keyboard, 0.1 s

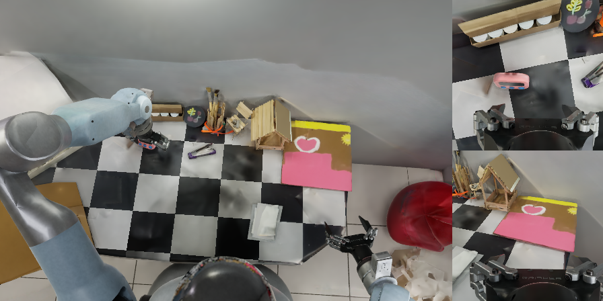R 362 1108 185, -14 61 78, 98 0 17, 104. L -225 1146 424, 0 100 0, 96 0 -28, 93. Camera 1233, 2 94 34, 100 -2 0

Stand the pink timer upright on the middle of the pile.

L> a5 f2 w2 e1
